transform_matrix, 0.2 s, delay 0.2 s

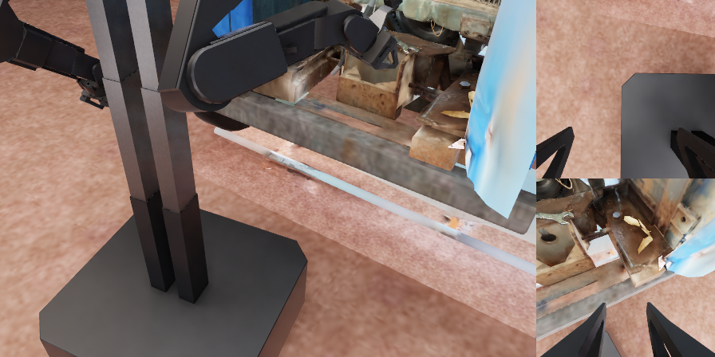R 249 -436 99, 62 -44 -65, -57 -82 1, 40. L 197 282 -178, 38 1 -92, 1 -100 0, 99. Base. Camera -703 -603 561, 70 32 -64, 42 -91 0
right matrix: 0.537 -0.571 0.621 0.249 -0.361 -0.821 -0.442 -0.436 0.762 0.013 -0.647 0.099; gripper: 0.040
left matrix: 0.924 0.007 0.381 0.197 0.005 -1.000 0.007 0.282 0.381 -0.004 -0.924 -0.178; gripper: 0.099
base: 0.000 0.000 0.000

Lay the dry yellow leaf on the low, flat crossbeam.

right matrix: 0.537 -0.570 0.621 0.249 -0.361 -0.821 -0.442 -0.436 0.762 0.014 -0.647 0.098
left matrix: 0.924 0.007 0.382 0.197 0.005 -1.000 0.006 0.282 0.382 -0.004 -0.924 -0.178
base: 0.019 0.007 0.008
